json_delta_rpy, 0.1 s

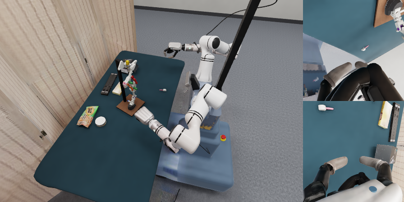R 284 -375 239, 48 30 -82, 84 9 53, 23, tips 14 95 118, 4 119 150, -8 77 94, -25 82 78, -43 76 77. L 315 197 188, -5 -72 -69, 80 -44 40, 6, tips 15 98 108, 43 107 137, 34 76 79, 51 74 70, 61 81 51. Camera 133 785 1053, 15 -63 -76, -97 -24 0

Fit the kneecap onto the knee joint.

{"right": {"grip": 0.30}, "left": {"position": {"x": -0.8, "y": -22.9, "z": -2.4}, "rotation": {"roll": 0.7, "pitch": -0.3, "yaw": -3.5}, "grip": 0.17, "thumb": {"thumb_x": 0.5, "thumb_y": -0.3, "thumb_z": 1.2}, "index": {"index_x": 0.2, "index_y": 1.5, "index_z": 0.7}}}
